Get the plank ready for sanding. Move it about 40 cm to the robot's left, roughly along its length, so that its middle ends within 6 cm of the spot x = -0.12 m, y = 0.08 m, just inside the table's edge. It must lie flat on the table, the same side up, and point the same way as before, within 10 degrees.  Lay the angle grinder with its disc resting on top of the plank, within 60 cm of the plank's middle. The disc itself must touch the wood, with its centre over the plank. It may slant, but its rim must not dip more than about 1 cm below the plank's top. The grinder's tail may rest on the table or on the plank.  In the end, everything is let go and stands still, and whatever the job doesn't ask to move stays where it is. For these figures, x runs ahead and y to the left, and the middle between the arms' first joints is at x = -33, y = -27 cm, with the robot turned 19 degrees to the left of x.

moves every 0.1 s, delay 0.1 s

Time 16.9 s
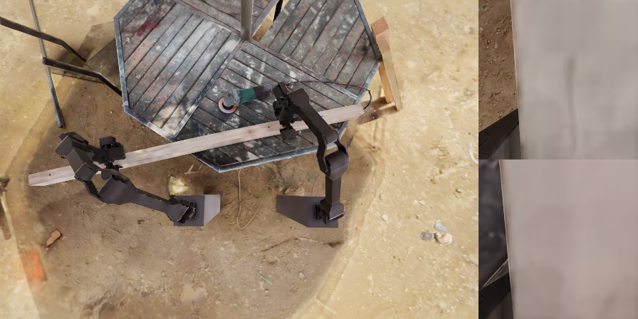C580 R551707328502600496520495402044 L359708286504600498522497402045

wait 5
L499502500
L499502500
hold
R499501501500500500526 L499502500500500500526
R499501501500500500526 L499502500500500501526
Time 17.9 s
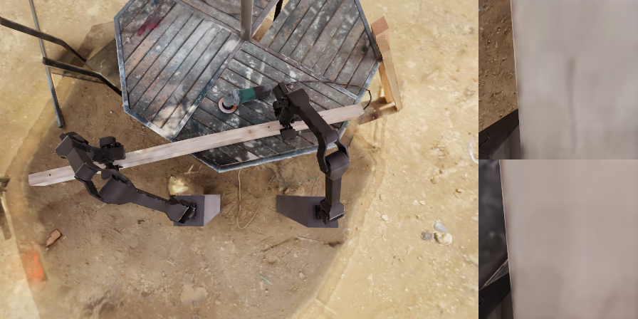C580 R551707328502600496520496402044 L359708286504600498522497402045

R499500501501500501525 L499501501500500501525
R500500501501500501505 L499500500500500500505
hold
hold
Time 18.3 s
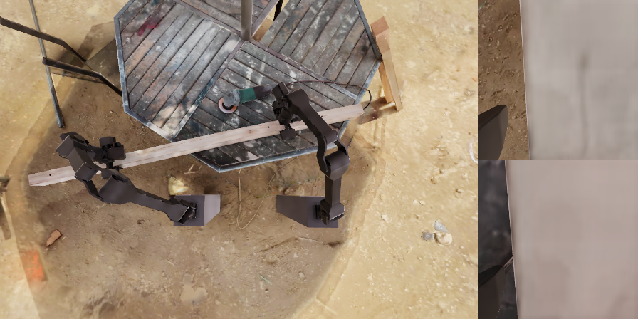C580 R550708329501600497520497402068 L358708287503600499521498402070

hold
hold
R501489500500500500515 L501489500500500500514
R503477500500500500515 L504478500500500500514
